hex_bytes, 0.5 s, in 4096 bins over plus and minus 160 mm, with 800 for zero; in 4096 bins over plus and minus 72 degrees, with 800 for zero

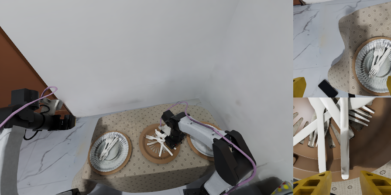R 145 732 308, 2 100 -4, 76 1 65, 32. L -403 492 305, -4 88 46, 100 1 8, 94. Camera 795, -1 73 69, 100 2 0

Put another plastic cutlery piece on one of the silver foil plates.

7F880B9118018097FDAB1800800800800800800000
